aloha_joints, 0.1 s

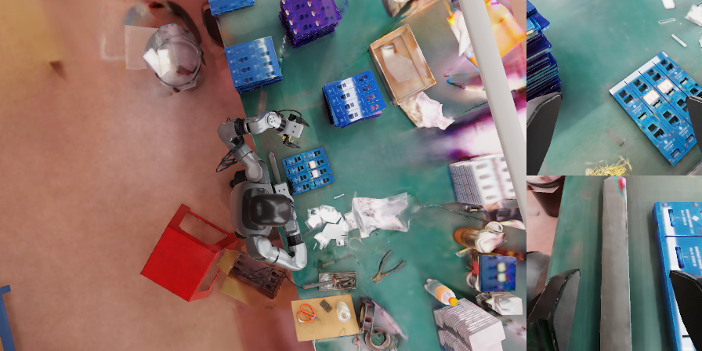R joints -69 -28 82 -34 48 41 5, 76 105 41, -24 74 -62, 95 30 0, 58. L joints 60 58 110 -32 -83 63 -47, 152 283 238, 75 -28 -59, -35 -94 1, 82. Camera 84 116 2019, -4 1 -100, 100 5 -4
[1.054, 1.004, 1.918, -0.567, -1.448, 1.105, -0.819, 1.00, -1.199, -0.490, 1.425, -0.595, 0.836, 0.711, 0.086, 0.71]

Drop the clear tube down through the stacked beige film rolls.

[1.054, 1.004, 1.918, -0.567, -1.448, 1.105, -0.819, 1.00, -1.215, -0.442, 1.307, -0.446, 0.936, 0.774, -0.046, 0.71]
